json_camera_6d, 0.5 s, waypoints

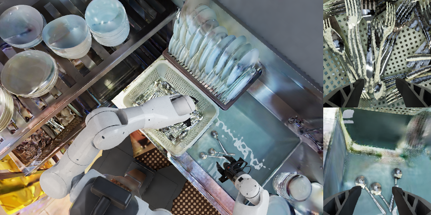R 305 273 1095, -27 -28 92, 70 -71 -1, 44. L 113 35 1107, 13 12 98, -45 -88 17, 43. Camera 1367, 0 -21 -98
{"right": {"position": [0.305, 0.273, 1.095], "rotation": [-0.656, -0.644, -0.395, 0.703, -0.711, -0.009], "gripper": 0.044}, "left": {"position": [0.113, 0.035, 1.107], "rotation": [-0.883, 0.467, 0.057, -0.452, -0.876, 0.168], "gripper": 0.043}}

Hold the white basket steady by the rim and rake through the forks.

{"right": {"position": [0.350, 0.296, 1.146], "rotation": [-0.352, -0.836, -0.421, 0.903, -0.421, 0.081], "gripper": 0.040}, "left": {"position": [0.116, 0.037, 1.115], "rotation": [-0.839, 0.542, 0.049, -0.526, -0.831, 0.182], "gripper": 0.040}}
